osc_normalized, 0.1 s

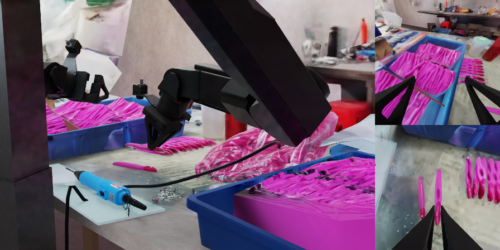R 391 17 51, 10 46 -88, 98 -20 0, 12. L 442 225 148, 93 -1 -36, -1 -100 0, 99. Camera -638 -529 342, 89 40 -21, 41 -91 0

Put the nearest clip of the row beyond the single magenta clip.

[-0.015, -0.006, -0.004, 0.000, 0.000, 0.000, 1.00, 0.000, 0.000, 0.000, 0.000, 0.000, 0.000, -0.98]
